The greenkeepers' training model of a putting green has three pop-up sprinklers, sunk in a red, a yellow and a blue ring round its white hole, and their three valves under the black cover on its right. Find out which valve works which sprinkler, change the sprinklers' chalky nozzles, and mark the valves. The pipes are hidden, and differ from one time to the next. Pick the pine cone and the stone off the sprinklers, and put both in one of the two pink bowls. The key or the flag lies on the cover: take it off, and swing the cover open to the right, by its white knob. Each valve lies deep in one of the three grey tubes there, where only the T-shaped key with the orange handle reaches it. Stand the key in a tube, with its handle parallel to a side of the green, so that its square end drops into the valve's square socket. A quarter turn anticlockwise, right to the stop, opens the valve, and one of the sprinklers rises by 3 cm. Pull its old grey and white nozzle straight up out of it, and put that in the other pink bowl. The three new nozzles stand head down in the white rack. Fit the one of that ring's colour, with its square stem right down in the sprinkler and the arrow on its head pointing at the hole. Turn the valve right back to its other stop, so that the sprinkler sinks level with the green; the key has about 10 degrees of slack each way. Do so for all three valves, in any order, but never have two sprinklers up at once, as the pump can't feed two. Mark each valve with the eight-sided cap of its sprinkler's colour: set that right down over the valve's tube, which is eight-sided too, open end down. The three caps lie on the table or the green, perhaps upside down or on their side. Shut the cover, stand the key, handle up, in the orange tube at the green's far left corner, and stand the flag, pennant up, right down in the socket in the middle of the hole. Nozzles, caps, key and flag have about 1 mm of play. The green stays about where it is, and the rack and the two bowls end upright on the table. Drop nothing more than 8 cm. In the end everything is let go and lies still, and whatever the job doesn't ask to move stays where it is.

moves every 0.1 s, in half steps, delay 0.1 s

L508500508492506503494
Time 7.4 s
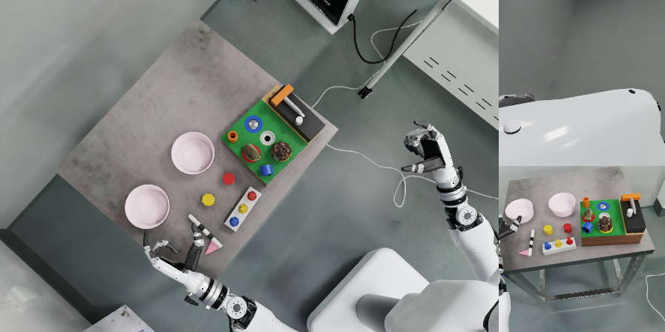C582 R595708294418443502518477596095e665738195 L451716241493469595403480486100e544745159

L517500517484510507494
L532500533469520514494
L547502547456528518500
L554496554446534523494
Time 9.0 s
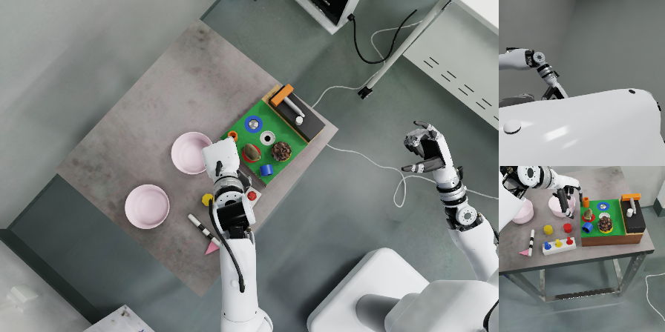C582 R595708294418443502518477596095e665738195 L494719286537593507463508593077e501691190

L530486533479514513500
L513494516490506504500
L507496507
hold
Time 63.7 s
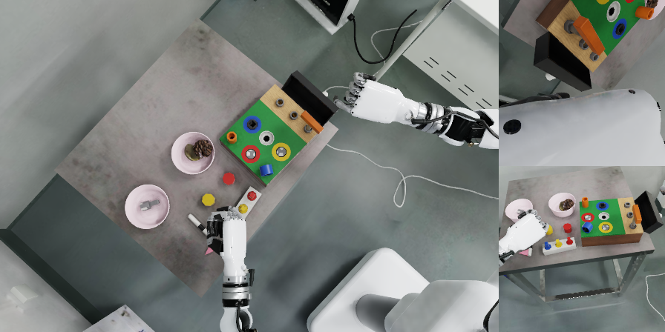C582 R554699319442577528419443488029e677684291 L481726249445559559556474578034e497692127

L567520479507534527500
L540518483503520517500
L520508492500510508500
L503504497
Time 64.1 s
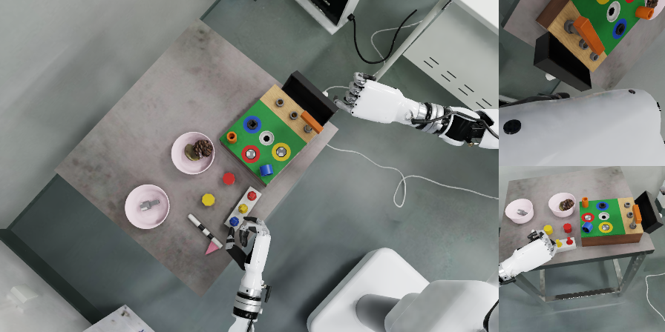C582 R554699319442577528419443488029e677684291 L494729246450547573577484562034e499693123

hold
hold
hold
L496510501
L490520504
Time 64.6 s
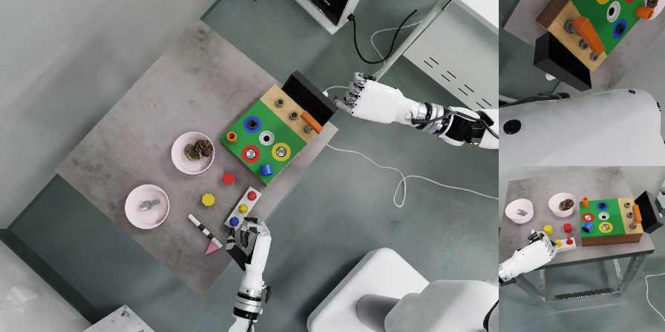C582 R554699319442577528419443488029e677684291 L494730246450547573577485562034e499693123

L484536510
L480546514
L486538511
L493522507
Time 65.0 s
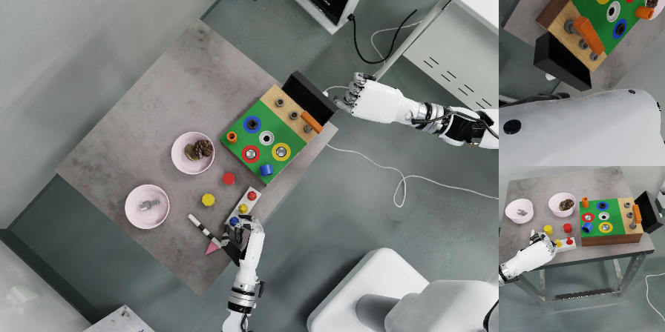C582 R554699319442577528419443488029e677684291 L490737248450547573577485562034e499697126

L499510504501500499466
L500506503501500499466
L503504500500502500492
L501504499500500500492
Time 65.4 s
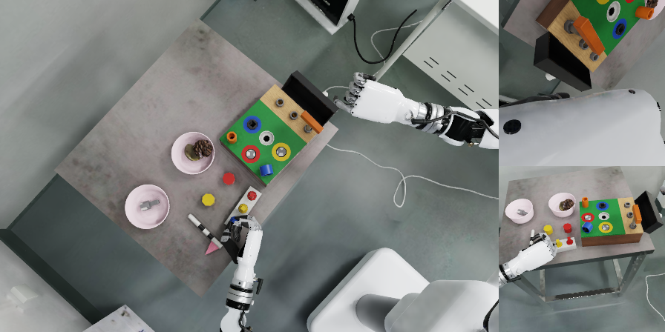C582 R554699319442577528419443488029e677684291 L489738249450547573577484562011e499699127

L501504499500500500492
L501504499
L501504499
L501504499
L501504499
L501504499
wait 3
L501498499
L501492499
L500476500503500500492
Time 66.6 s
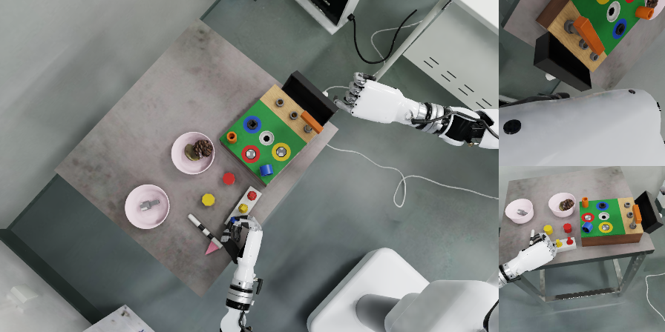C582 R554699319442577528419443488029e677684291 L489738248450546573577484562011e499699127

L497458500
L496448501
L494448503
L499458507500498497492
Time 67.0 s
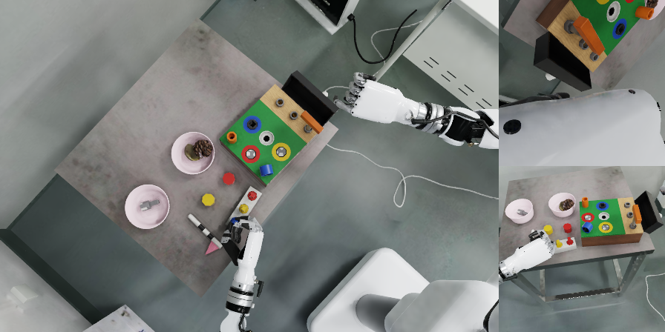C582 R554699319442577528419443488029e677684291 L489733248451547574577484562011e499696126

L501464510497496492492
L507458521492492475492
L510448533485486462492
L517432545482484450492
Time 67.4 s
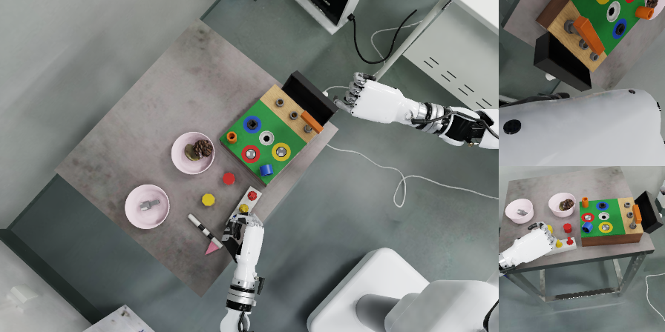C582 R554699319442577528419443488029e677684291 L490728250455559567570477568011e497693127

L524424555479482442492
L524424558477482441492
L525428559477482441492
L521434558476480439492
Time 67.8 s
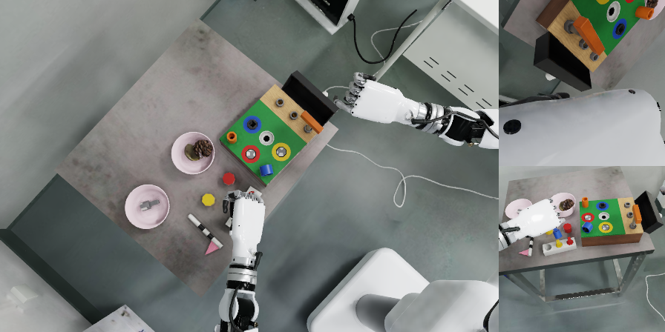C582 R554699319442577528419443488029e677684291 L494718260480586546545466583011e493690139

L524438558477480438492
L523442559476480439492e496492603
L523448559475480438492e503490605
L525454559476480436492
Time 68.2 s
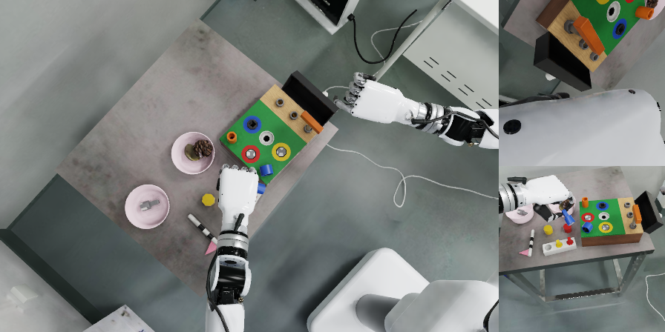C582 R554699319442577528419443488029e677684291 L498709270519595526514471595011e491688159

L523460557476478436492
L523466551479480442492
L520472545479484448492
L514480534486488463492
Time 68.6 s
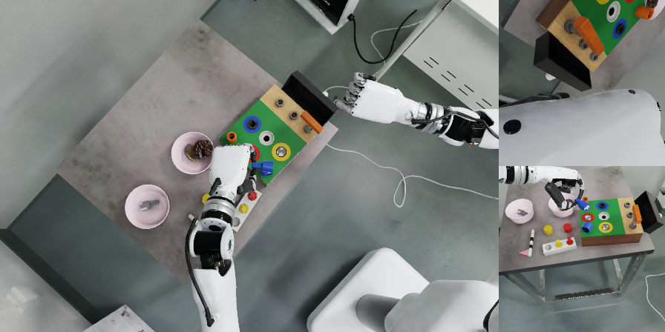C582 R554699319442577528419443488029e677684291 L503705280557581515489489599011e494685176

L510482524492492477492
L506488511497498489492
L503488506
L501490501
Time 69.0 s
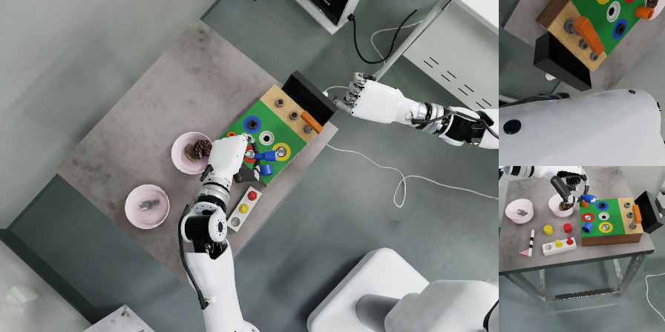C582 R554699319442577528419443488029e677684291 L504703284568572513484497599011e496684183

L500492500
L500492500
L500494500
L500494500
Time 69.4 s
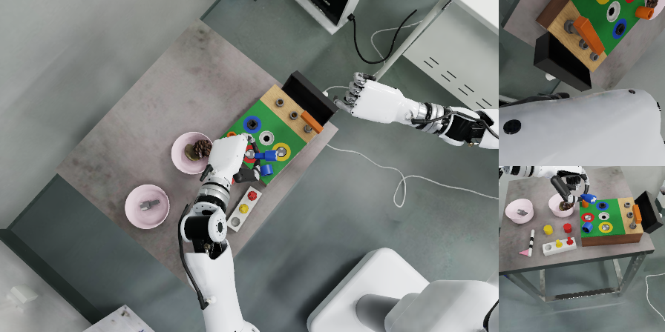C582 R554699319442577528419443488029e677684291 L504703284568572513484497599011e496684183

L500494500
hold
hold
hold
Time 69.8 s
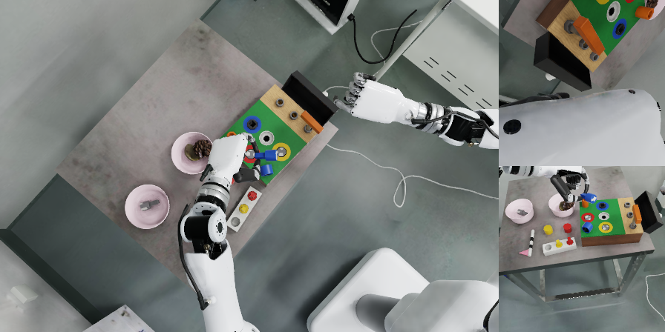C582 R554699319442577528419443488029e677684291 L504702284568572514484497599011e496683184

hold
R492500489507494504500 L500498500500506511492
R483498477516490507500 L501498501500512520492
R463504455528478514507 L500494506504522538492
R448502433540466523507 L500492508507532555492
R439508425544460527509 L503486508507536561492
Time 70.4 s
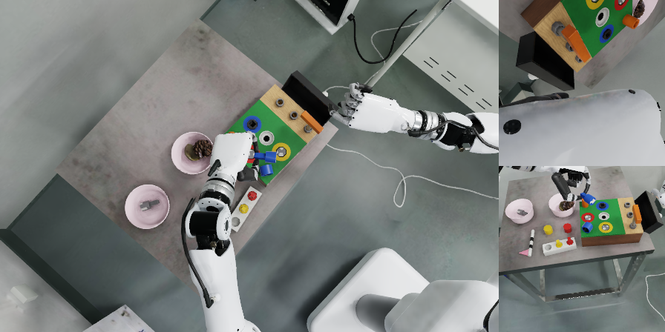C582 R548698312432565533427441467031e675688292 L504702284552585508498493600011e496680185

R432508418549458530508 L504486510507536561492
R429508415551456531509 L504490507506526545492
R425504414551454531507 L504494504503518528492
R425502422549458530506e398568500 L501498501500508514492
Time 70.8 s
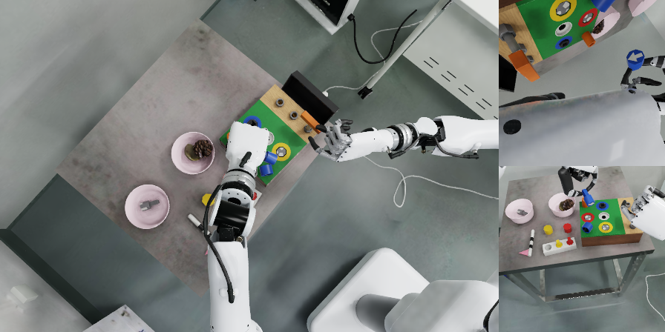C582 R536699295411536528456450425039e663699293 L504699286518598504523492597011e497674187

R425494425547460530505e388558496 L503500503
R428502442531470523500
R429498463521480516500
R441494483511488509500
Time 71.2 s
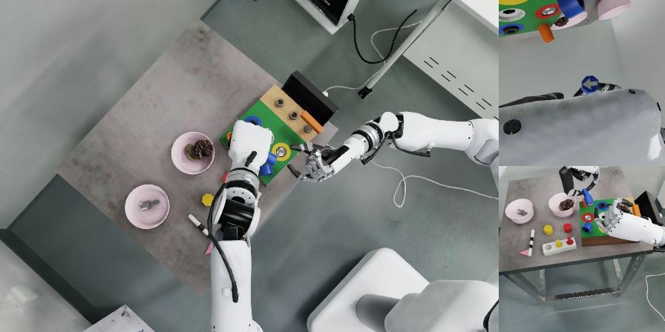C582 R523700283402513512485471406041e644709293 L504699286514599503525493597011e497673188

R449494497503496506500
R465496501
R476500499
R486500500500498500460
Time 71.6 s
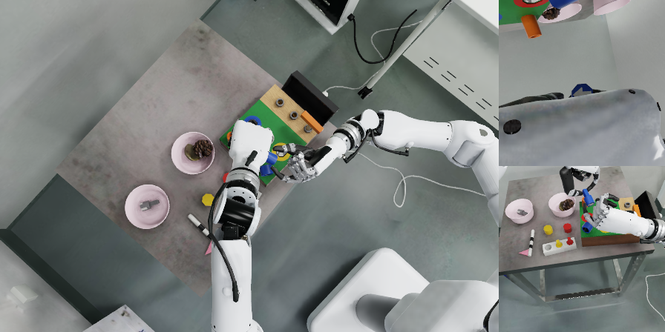C582 R514700283401510509488473404041e634710292 L504699286514599503525493597011e497673188

R492498500500498500460
R496498499500500500480
R497498500500500500480
R497498500500500500480
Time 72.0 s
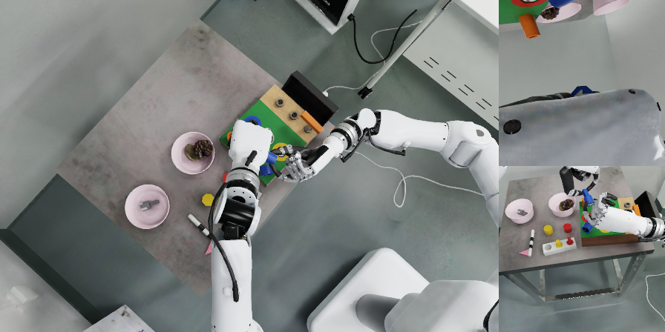C582 R513700283401510509489473404024e632710292 L504699286514599503525493597011e497673188

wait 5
L501498501501500499521
L501496501501500499521
L501496501500500500513
L497496500500500500505
L494488503
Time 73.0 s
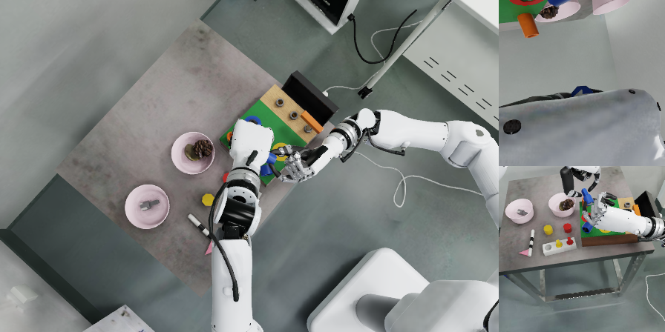C582 R513700282401510508489473404024e631710292 L505699286515599503525493597023e498672188

L493482504
L494464511
L494450514
L494452514
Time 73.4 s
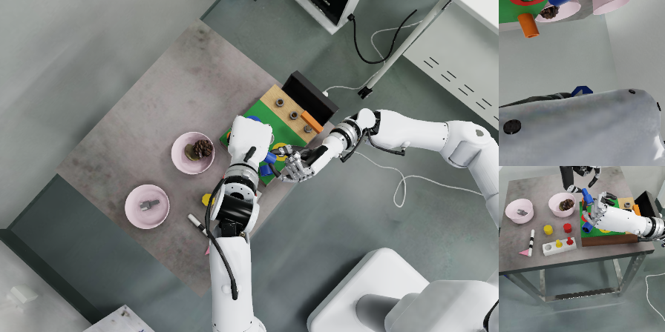C582 R513700282401510509489473404024e631710292 L504694287515599503525493597023e499670190

L496464510
L496482504
L496492501
L497496500
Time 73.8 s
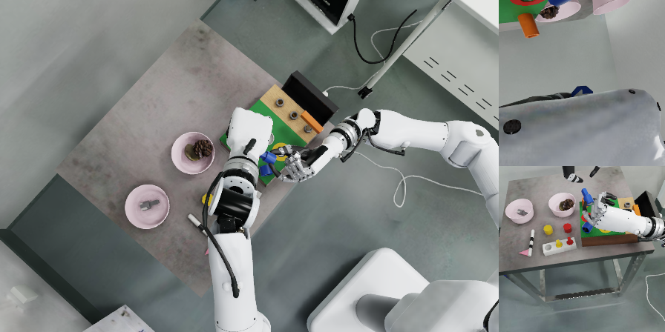C582 R513700282401510509489473404024e631710292 L504689289515599504525493596023e500666193

L497498500
L497498500
L497498500
L497498500
L496498499
L497498500
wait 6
R499502504492504497490 L492504489503496503500
R497504508483510494490 L483506477506492503500
R497510511469518489490 L472514463510488501500
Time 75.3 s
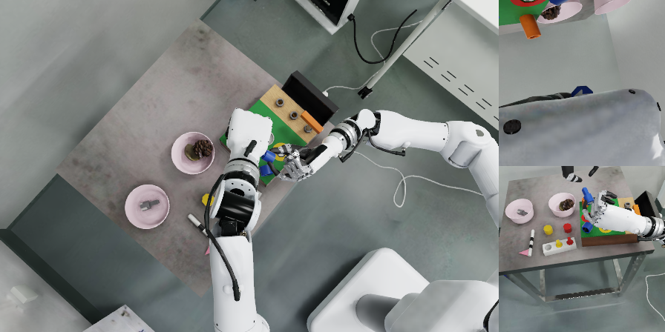C582 R512700284401512511486470406024e632711292 L503688288514599505523491597023e499667190

R496514518456524484490 L466518458511486503500
R494520523446528480490 L469518460508488503500
R494522525438530477490 L476514467508490503500
R494522523436530479490 L487508482504494501500
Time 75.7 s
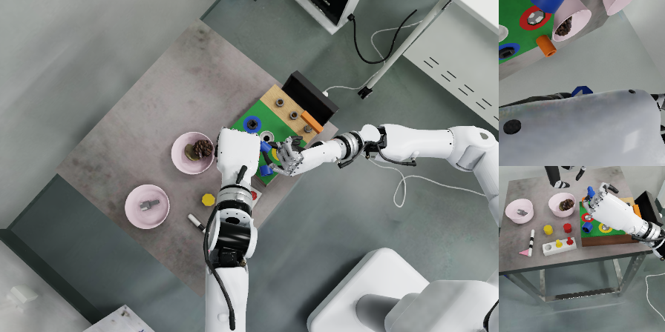C582 R510702290408530523463443427024e637714290 L497690281511598514515485598023e494672180

R493520521438532477490 L496506493
R489518517438532477490
R487514516438530480490e463526477
R484512516438530483490e448524476
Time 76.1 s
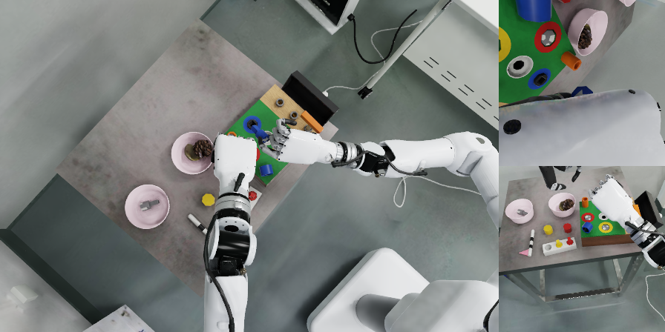C582 R508707298422557525437427472024e635717288 L496691279510598515513484598023e493673177

R483516511438530480490
R480508514438530480490
R479496518438532483490
R477500520438532483490
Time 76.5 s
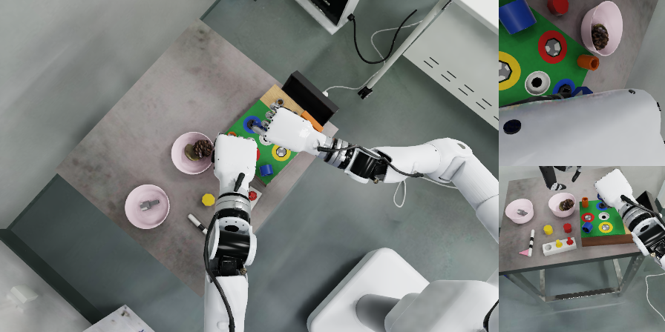C582 R507712304439578510425438524024e623718285 L496691279510598515513484598024e493673177

R475498520438532483490
R476500521442530482490
R476500518446528483490
R480504514460522489490e436458484
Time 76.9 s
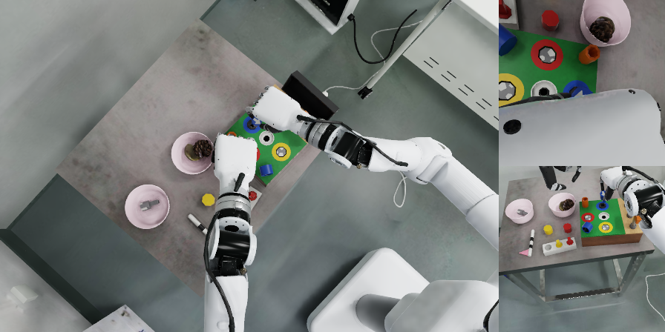C582 R504716311451586486429470564024e606711283 L496691279510598515513484598024e493673177

R483506508473516493490
R489514500484508496490
R494508497494502500490
R497504497
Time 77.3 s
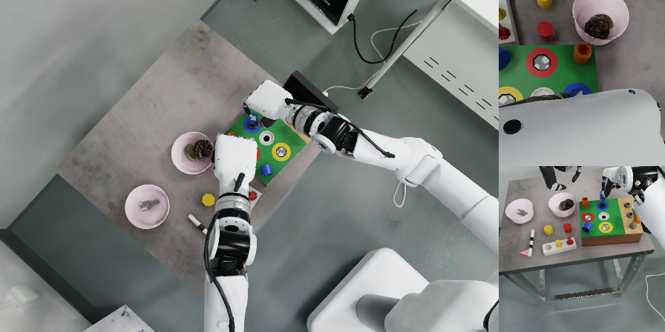C582 R502718313454586476434486574024e598705280 L496691279510598515513484598024e493673177

hold
hold
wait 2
R499502501494498500490
R500506503490498499490
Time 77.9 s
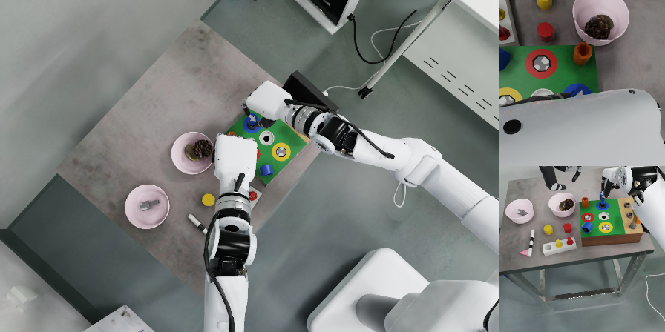C582 R502719312454585474434487574024e598706280 L496691279510598515513484598024e493673177

R501508504
R499508501
R499510499
R500516500
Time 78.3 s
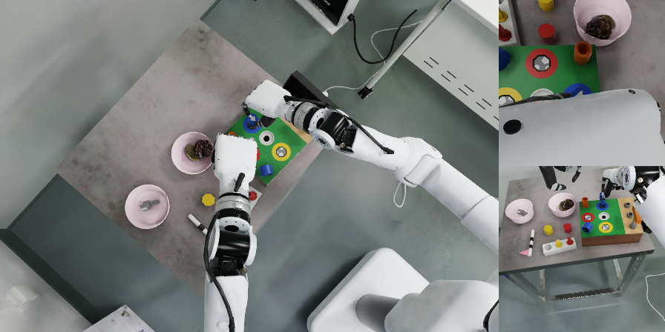C582 R502721313455584472434489574024e598705280 L496691279510598515513484598024e493673177

R500514500
R501514499
R500514500
R500512500
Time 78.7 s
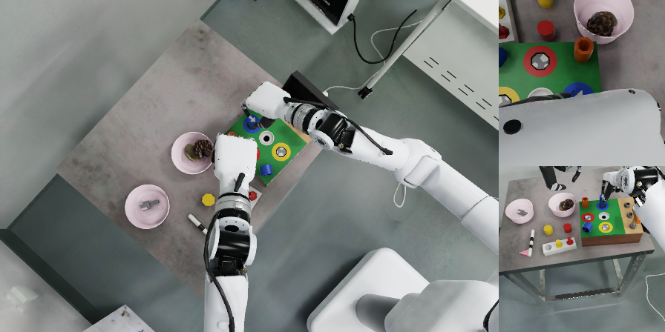C582 R502723313454584471434489574024e598707280 L496691279510598515513484598024e493673177

R501512499
R501514499
R500514500
R500514500e508502506
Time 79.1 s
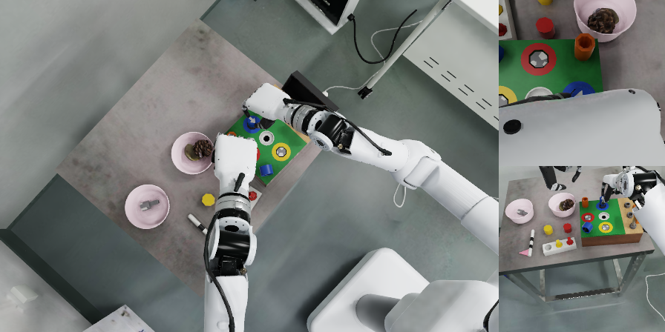C582 R502725313454584471434490574024e599708280 L496691279510598515513484598024e493673177

R500514500e510502507
R501510501
R501506501
R501504501
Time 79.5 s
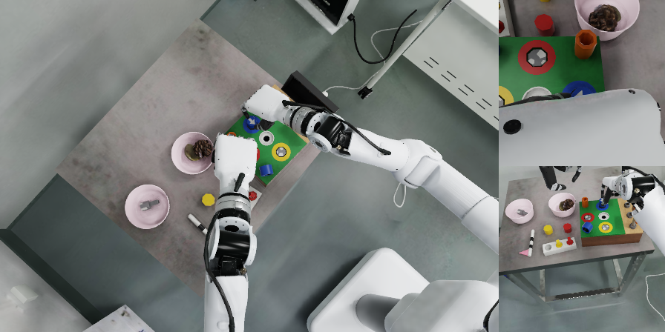C582 R502727313455584471434489574024e600708280 L496691279510598515513484598024e493673177

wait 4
R501502501500500500522
R501500501500500500522
R501498501500500500514
R500494500500500500505
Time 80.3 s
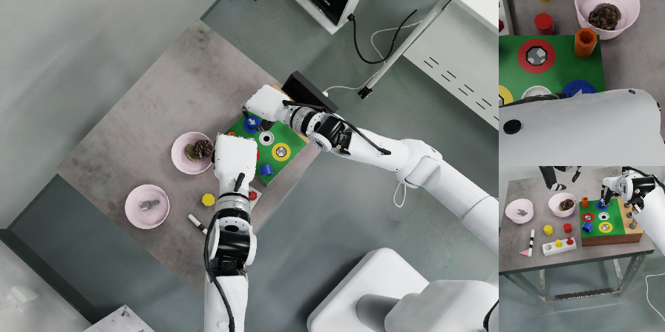C582 R502728313455584471434489574035e600708280 L496691279510598515513484598024e493673177

R501488501
R503482503
R507464504504496501500
R511448506508494503500
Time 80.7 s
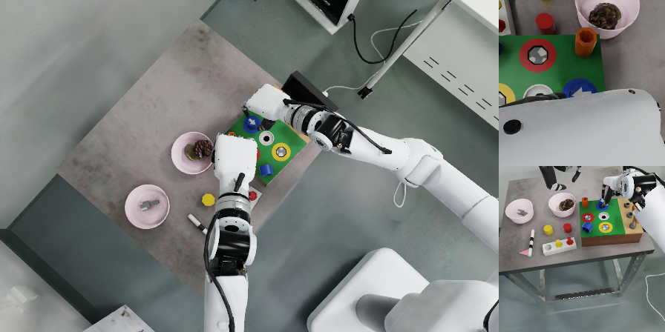C582 R503726313455585471433490574036e600708281 L496691279510598515513484598024e493673177

R521436507521486504500
R530434504531478506500
R544440501545470509500
R552448499557462509500
